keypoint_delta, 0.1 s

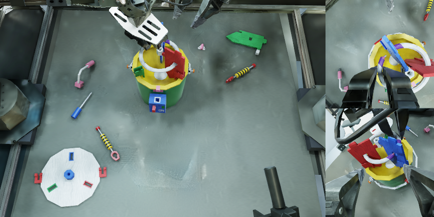R 52 608 547, -59 41 -69, -60 34 72, 63. L -50 647 502, 16 97 19, 76 0 -66, 9. Camera 836, -1 90 44, 100 1 0

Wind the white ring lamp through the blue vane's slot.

R500500500503499497498502503 L501500495492500510505500497
